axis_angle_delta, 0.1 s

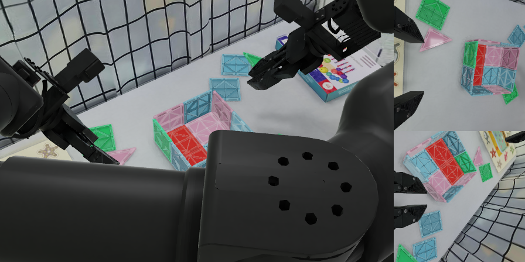R 446 -145 143, 49 43 -76, 72 -69 7, 21. L 454 211 123, -13 -45 -89, -99 -2 16, 87. Camera -108 381 872, 53 -36 -77, -56 -83 0

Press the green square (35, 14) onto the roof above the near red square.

right position: 1.9 -2.5 0.7; rotation: 0.41 -0.22 -0.89 9.6; gripper: 2.2
left position: 1.6 -0.8 -0.9; rotation: 0.29 0.07 0.95 8.9; gripper: 8.8
